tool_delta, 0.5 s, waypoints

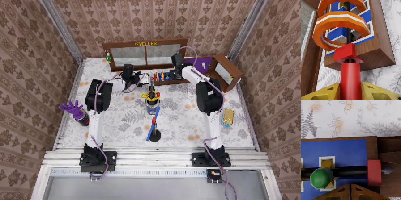R 138 882 695, -3 87 48, 100 0 7, 0. L -47 896 694, 77 48 42, 8 58 -81, 19. Camera 947, -3 86 50, 100 4 0

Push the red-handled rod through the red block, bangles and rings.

R473496511502490498500 L493497494504499497481
